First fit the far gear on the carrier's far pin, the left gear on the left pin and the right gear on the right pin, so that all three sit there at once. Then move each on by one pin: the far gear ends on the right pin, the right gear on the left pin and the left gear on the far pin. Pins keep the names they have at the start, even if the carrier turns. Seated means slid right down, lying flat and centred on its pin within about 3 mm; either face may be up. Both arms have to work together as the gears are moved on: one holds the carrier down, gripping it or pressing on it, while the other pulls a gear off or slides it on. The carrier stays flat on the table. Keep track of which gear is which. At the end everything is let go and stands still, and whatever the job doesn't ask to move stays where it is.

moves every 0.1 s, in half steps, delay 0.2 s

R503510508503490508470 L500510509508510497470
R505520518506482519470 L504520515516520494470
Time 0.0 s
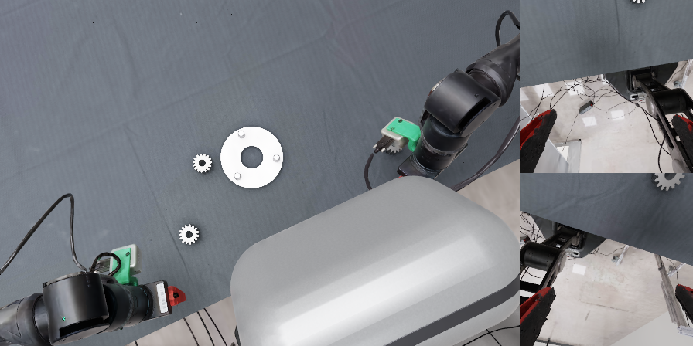C583 R575680267514595472573509567098 L457678215513598484596491525099

R511532528510474529481 L507532521527532491481
R519538534511468537500 L508542524530540488500
R523542536513466537500 L509548522532540489500
R526542537513468537500 L507550521530540488500
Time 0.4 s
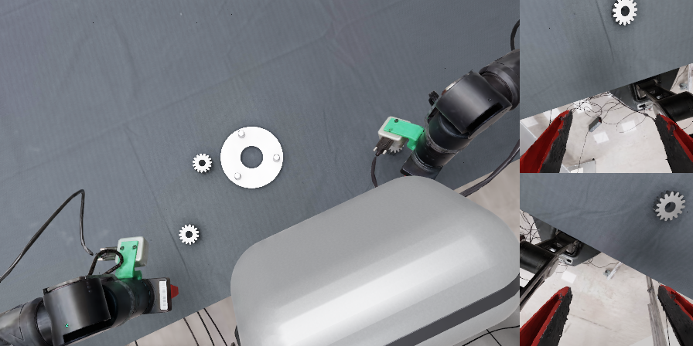C583 R574685272498598480552518583069 L457683222515599500599485499069

R527544536511468537500 L509550518531542486500
R530544539512472535500 L506552519530540488500
R531546542512470535500 L503554517530538488500
R531546542514470536500 L505554518528538487500
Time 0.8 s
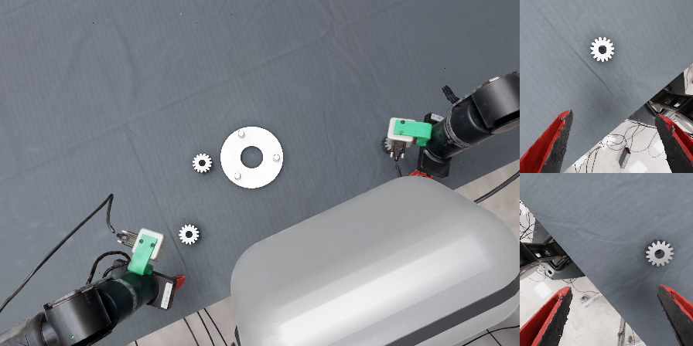C583 R575693278474595485519520596069 L459691230525595520591484463069

R533546543512470535500 L503554517528538487500
R534546539512468535500 L502554519530538488500
R532548540512468535500 L502554519530538488500
R530548539510468534500 L504554520530540488500
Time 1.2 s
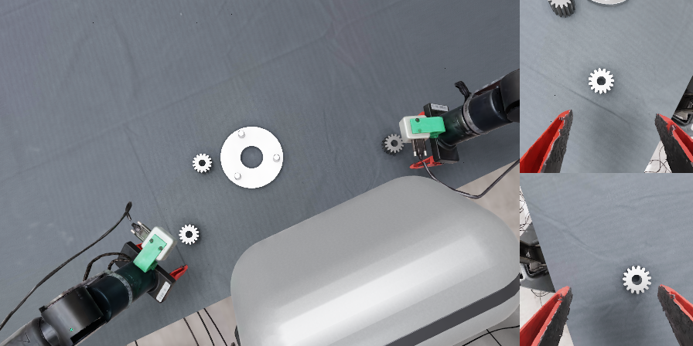C583 R577700286451586484485510598069 L460699237540585533573491433069

R514544527505482522500 L515548519520528490500
R497540514502494510500 L526544519511514492500
R479530497500494504500 L537530516503508495500
R477524493 L536524513500504496500
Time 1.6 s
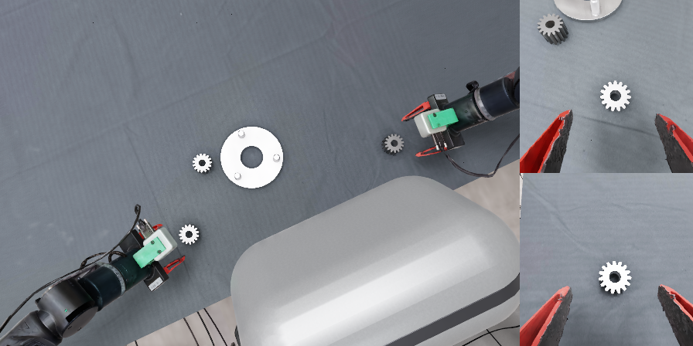C583 R579708291439577480468500595069 L460708241551578537558501419069

R487514496 L527512509
R496508498 L517506502
R503504499 L507502499
R504504500 L505502498
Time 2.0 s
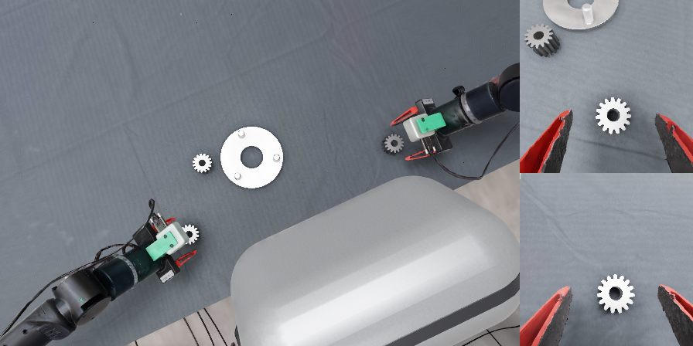C583 R576710290439576478467500594069 L464710244553576537557501418069

R504504502 L505502498
R504502502 L505502498
L504502497
hold
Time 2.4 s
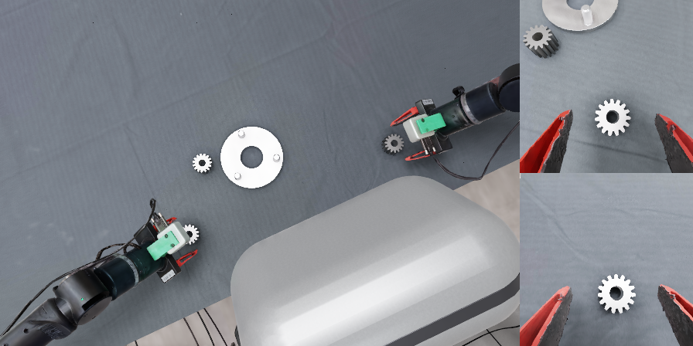C583 R576710290439576478467500594069 L465710244553576537557500418069

hold
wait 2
R496516498 L501510503
R491530496 L503520504
R486544493 L508536506
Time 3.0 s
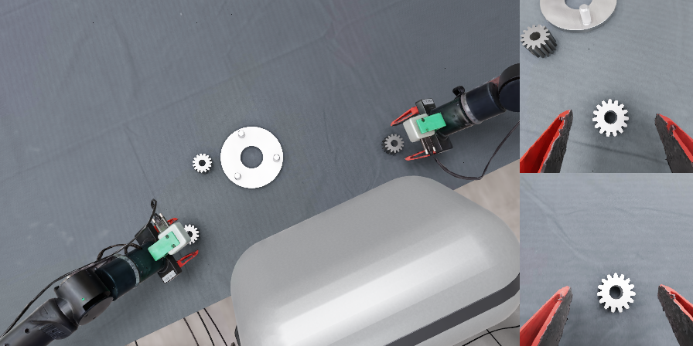C583 R577711291439577479467500594069 L465711243553576537557500418069

R484548492 L513548506
R487544494 L513546504
R490534497 L512538503
R494518499499500502460 L507528504
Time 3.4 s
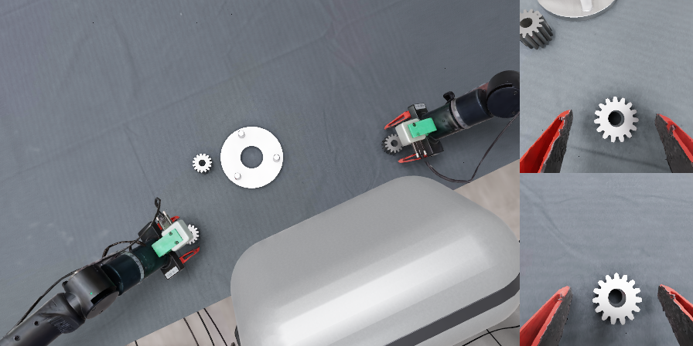C583 R575720290439577479467500595069 L465719244552577536557500418069

R496506500499500502460 L503524504
R500488500500500500473 L502514501500502500460
R501472503500500500487 L503506499500502500460
R489458499500500500487 L500486500500500500473
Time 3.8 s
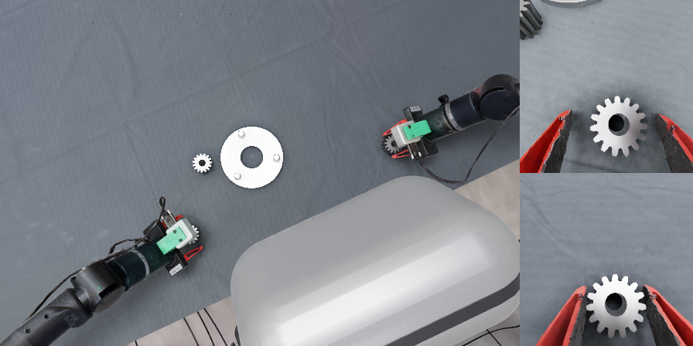C583 R574722290439576479468500595042 L465724245553577536557500418056

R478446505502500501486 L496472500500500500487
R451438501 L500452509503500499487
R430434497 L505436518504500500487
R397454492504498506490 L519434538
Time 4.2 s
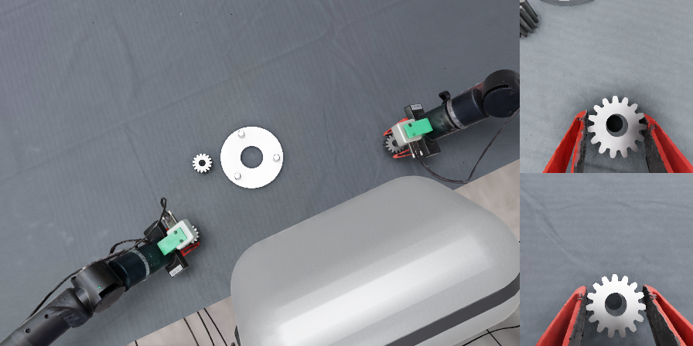C583 R572714290441577478468503595042 L466721244553577535556499417042

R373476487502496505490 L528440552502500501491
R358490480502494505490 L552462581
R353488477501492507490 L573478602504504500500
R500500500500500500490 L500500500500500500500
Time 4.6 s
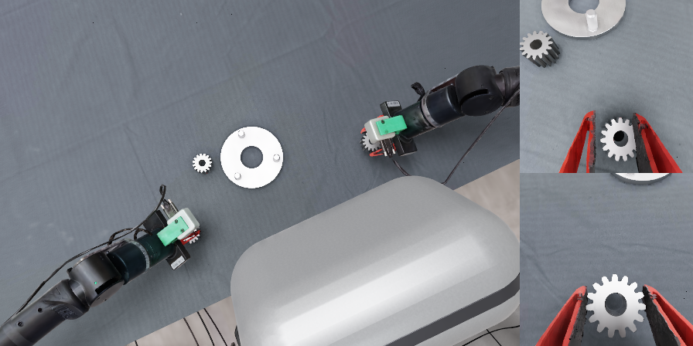C583 R553710289441578480471502596042 L470711252552577536558498419029

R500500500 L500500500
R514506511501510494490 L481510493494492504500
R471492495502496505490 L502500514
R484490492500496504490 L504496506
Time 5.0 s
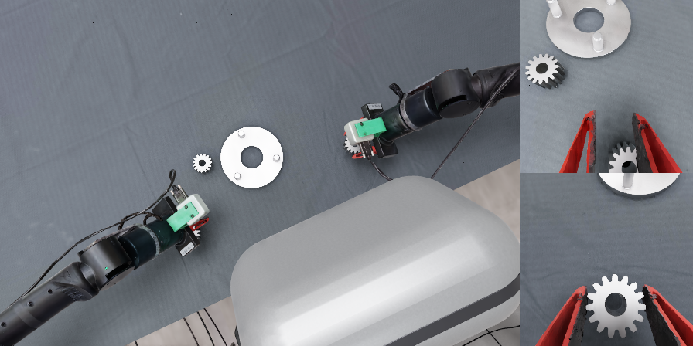C583 R549712289442579482472502596042 L472712256552578536559498419029

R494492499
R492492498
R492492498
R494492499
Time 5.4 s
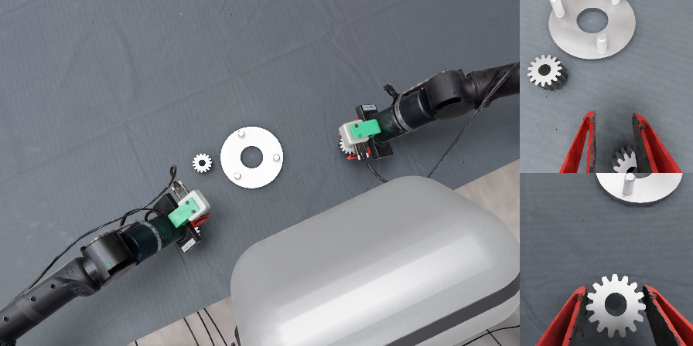C583 R548711288442579481471502596042 L473712257552578536559498419029

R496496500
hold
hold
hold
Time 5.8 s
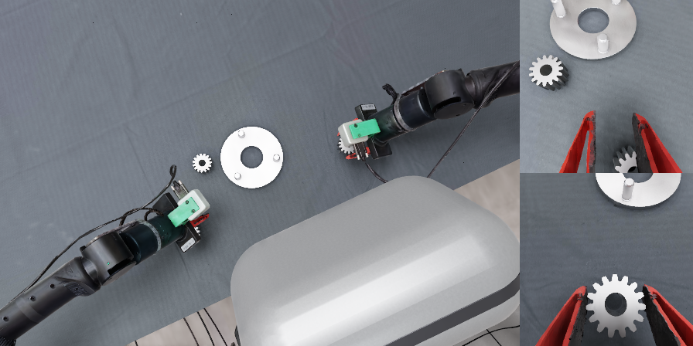C583 R547711288441578481470501596042 L473712257552578536559498419029

hold
R486498497 L492498489500500500539
R470498497 L484496479501502498539
R431494491501496503490 L459494451501502498526
R402492486500494504490 L439494428501500498507
R379490483499492506490 L433496423
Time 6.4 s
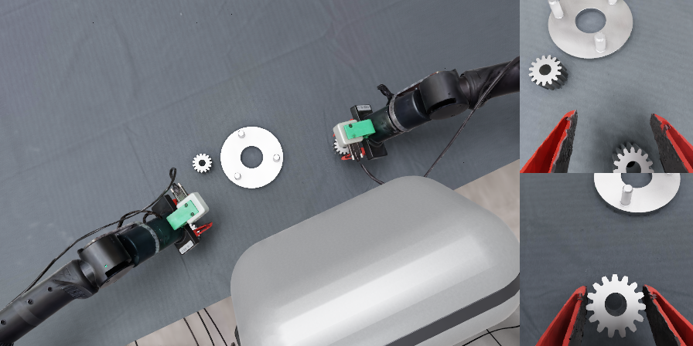C583 R542710288441579481472502596042 L471710254553577536556500417067

R373492483500492504490 L434498430497494501500
R390496484503494504490 L465506458
R404500482502494505490 L487514480
R439512488 L513518500
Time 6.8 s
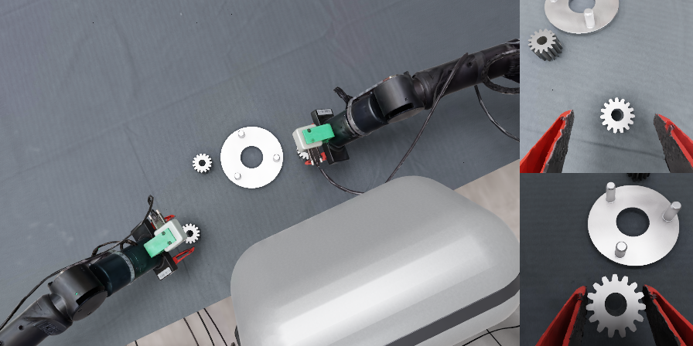C583 R520709285440577479468502595042 L461709243553577536556501417067

R461522492 L522518511
R484518497 L521512508
R495512497 L510506503
R503506499 L501504498
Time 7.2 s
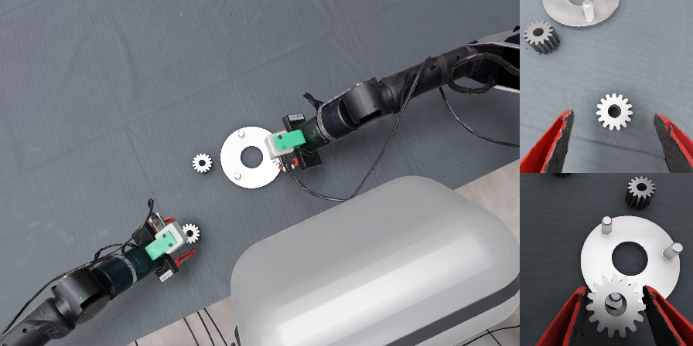C583 R511711283438576478467500594042 L465711244553576537556500417067

R502506501 L499504497
R504506502 L499504497
R502504501 L499504497
hold
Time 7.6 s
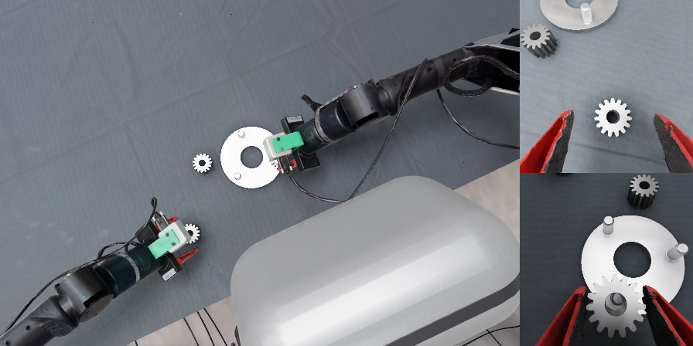C583 R511711282439576478467501594042 L465712244553576536556500417067

hold
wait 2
R500506504 L503510504
R499510506 L506522505
R497512505 L513534506
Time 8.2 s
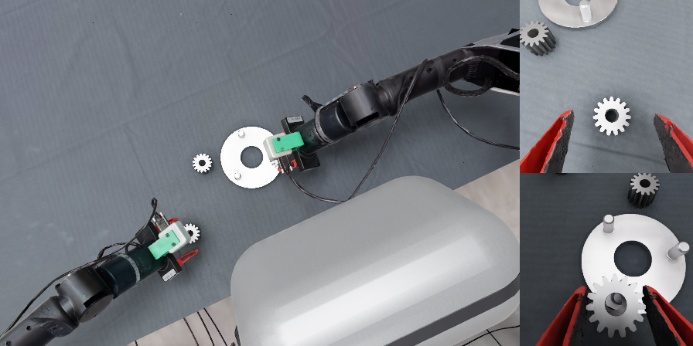C583 R511712283439576478467501594042 L464713244553577536557500418067

R496510500 L518540504
R495506497 L516536503
R495504497 L514530503
R494504499 L507524504
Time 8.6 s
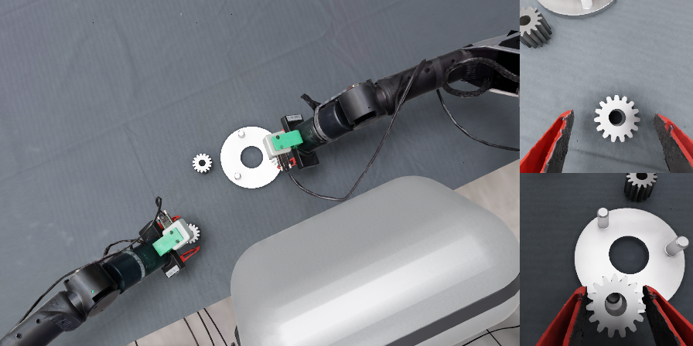C583 R511714284439576478467501595042 L465720245552577536557500418067

R496504500 L505522503
L505512503501502498461
L506504501501502498461
L505500503501500498474
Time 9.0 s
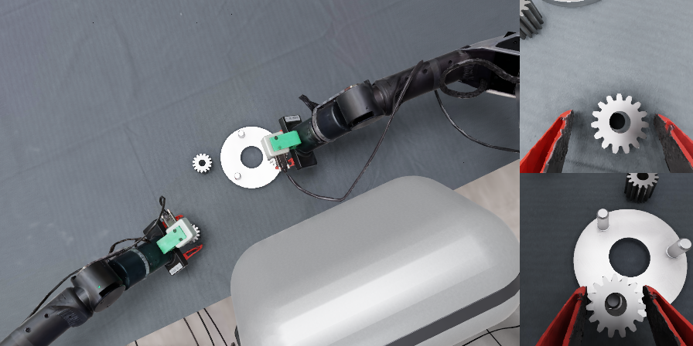C583 R510714284439576478467501594042 L465724245552577536556500417055

L504498502500500500487
L504498502500500500487
L504498502501500498487
L501484503
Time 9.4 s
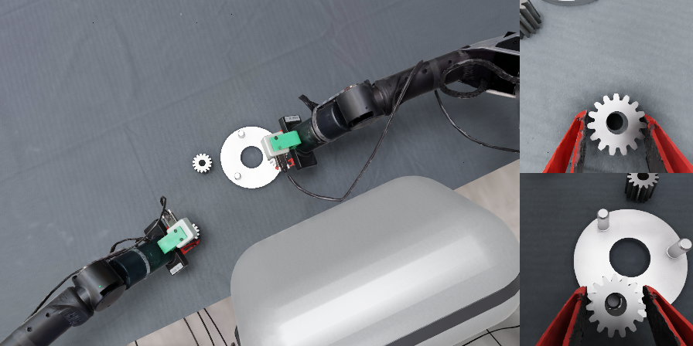C583 R510714284439576478467501594042 L466724245553577536557500418043

L497470501
L501454507
L504440515
L519432534
L530430548
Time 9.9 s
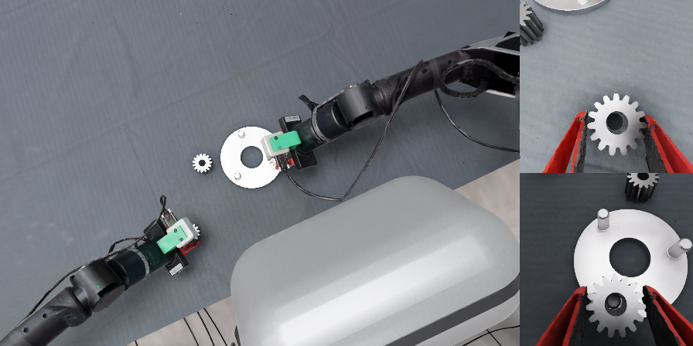C583 R510714284439576478467501594042 L467718246553577535556499417043

L553450575505502503490
L574470594506506501490
L589482601507508499490
L595484602506506496490
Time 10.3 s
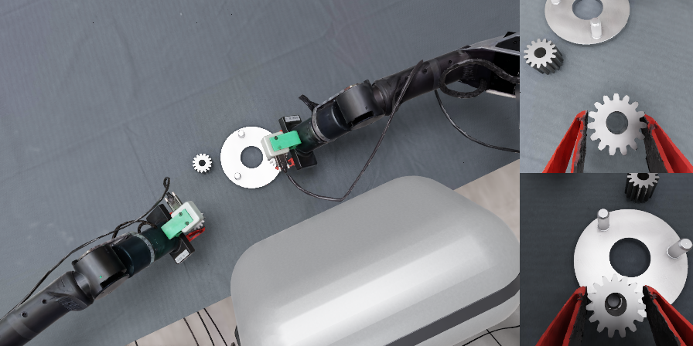C583 R510714284439576478467501594042 L473711256551579535559498419043

L583488585505506498490
L572494571505506498490
L551502545505504498490
L538510527
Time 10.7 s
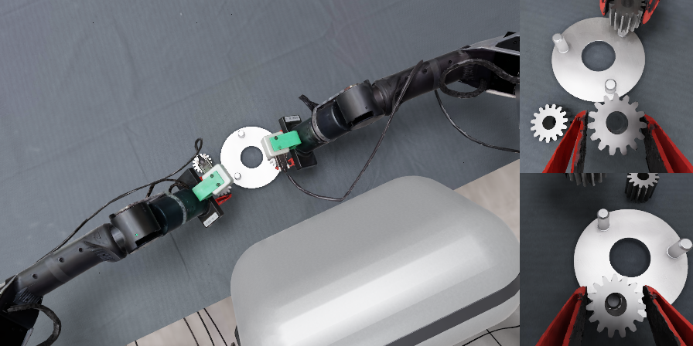C583 R510714284439576478467501594042 L486711271552578535557499418043

L521508512
L512502503
L504498500
L502498501
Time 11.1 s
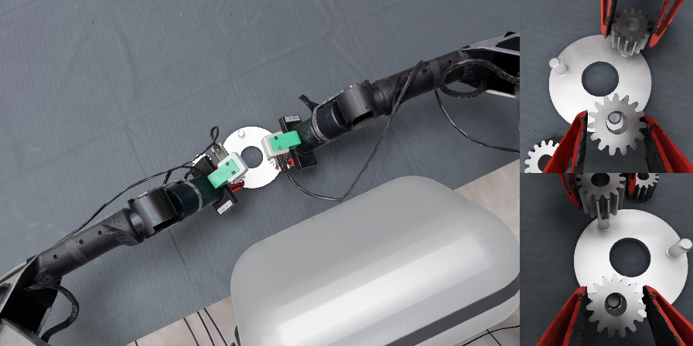C583 R510714284439576478467501594042 L491713275552577536557500418043

hold
L501496503
L501496503
L501496503
L501496503
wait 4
R501506498
R501510498
R503516499
R501518498
R499518497
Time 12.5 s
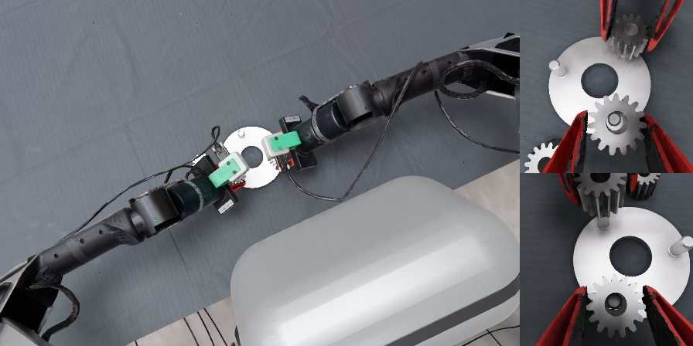C583 R510716284439576478467501594042 L491713275552577536557500418043

R498518499
R496516498
R496514498
R497506496
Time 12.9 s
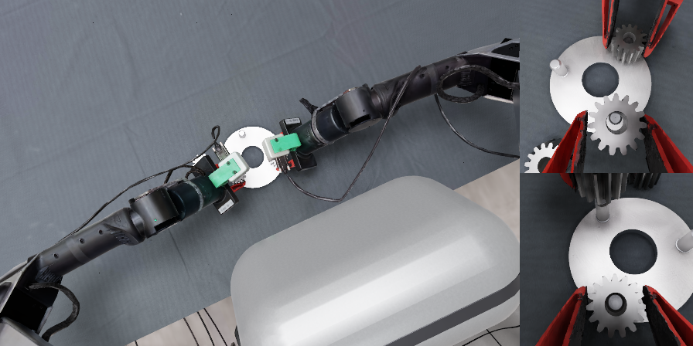C583 R511720284439576478467501594042 L491713275552577536557500418043

R498504499
hold
hold
hold
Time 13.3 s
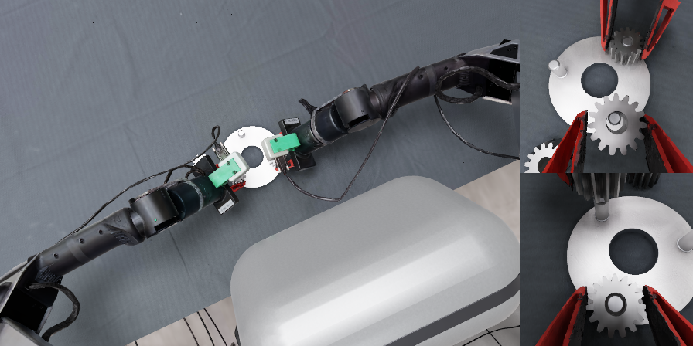C583 R510720284438576478467500594042 L491712275552577536557500418043

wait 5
L499506497
L498510495
L498516495
L496520498
L497518501
L500512500
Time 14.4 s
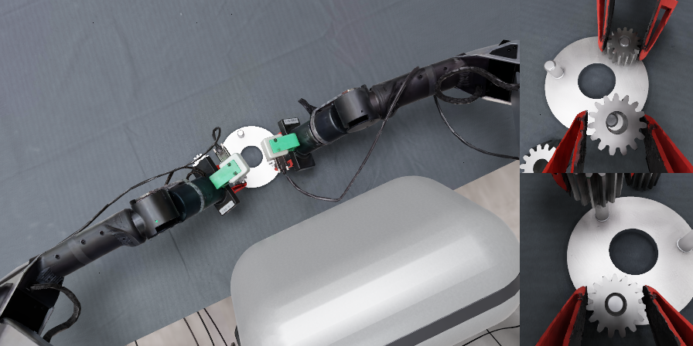C583 R510720284438576478467500594042 L491714275553577536557500418043

L502508501
L502508501
L499510502
L500510500
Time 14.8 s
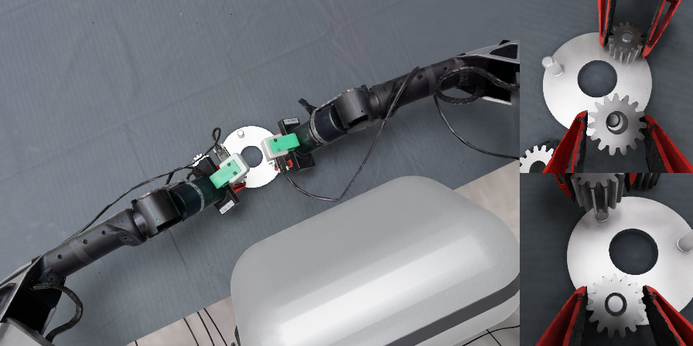C583 R510720284438576478467500594042 L491715275552577536557500418043

L498514499
L499518497
L497526496
L499530497
